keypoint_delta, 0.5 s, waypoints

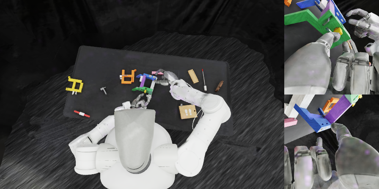R 91 1170 487, -74 66 16, -23 -3 -97, 39, tips -48 -72 200, -45 -120 200, -24 -78 98, -3 -82 92, 18 -87 80. L 12 1199 367, 36 -17 92, 92 -8 -38, 17, tips -42 80 195, -42 103 194, -25 75 101, -5 78 96, 15 80 86. Camera 1288, -1 96 30, 100 1 0

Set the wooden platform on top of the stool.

R556469485508532436527506428t500499500i500501500r500500500 L500500498504499499496500503t500500500i500500500l500500500
